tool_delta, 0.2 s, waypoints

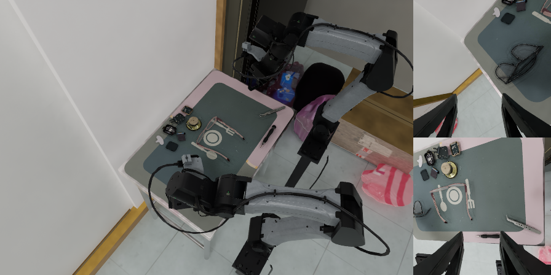R 165 778 680, -35 94 -4, 65 27 71, 46. L -76 802 314, -50 75 43, 87 42 28, 58. Camera 970, 0 86 52, 100 0 0

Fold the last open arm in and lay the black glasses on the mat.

R500500500500500500501 L509488490504502497501
